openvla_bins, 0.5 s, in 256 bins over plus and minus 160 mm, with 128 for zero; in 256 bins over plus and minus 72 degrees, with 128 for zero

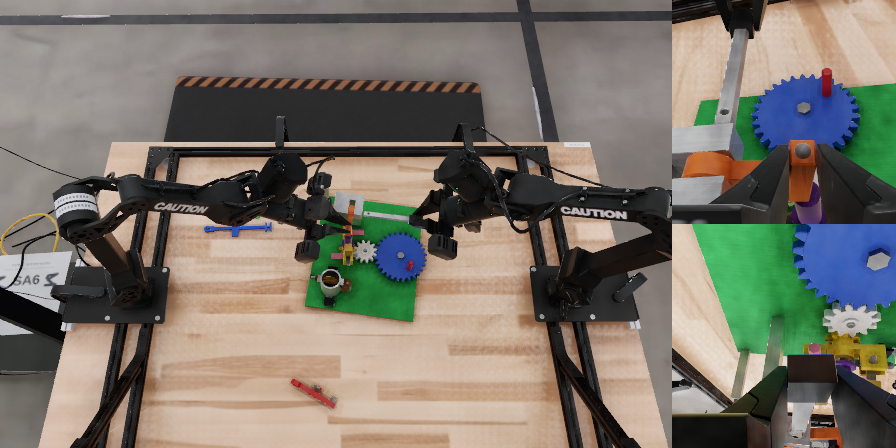R 169 -10 1005, -61 17 77, -14 94 -32, 19. L 18 7 990, 87 27 42, -15 94 -30, 11. Camera 1042, -1 -42 -91

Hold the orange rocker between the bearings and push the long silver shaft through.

125 128 128 129 128 128 11 128 129 127 127 126 129 0
